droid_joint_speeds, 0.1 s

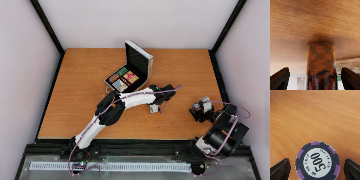R joints -42 77 22 -14 -52 -62, 248 -351 45, 70 43 -57, 51 -86 -3, 69. L joints -59 136 111 -53 -36 108, 336 -81 46, 59 15 -79, -26 96 -2, 68. Camera -178 1 952, 52 1 -85, 0 -100 -1

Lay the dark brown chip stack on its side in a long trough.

[-0.01, 0.01, 0.02, -0.03, -0.01, -0.02, 0.22, -0.01, 0.01, 0.02, -0.03, -0.01, 0.00, 0.23]
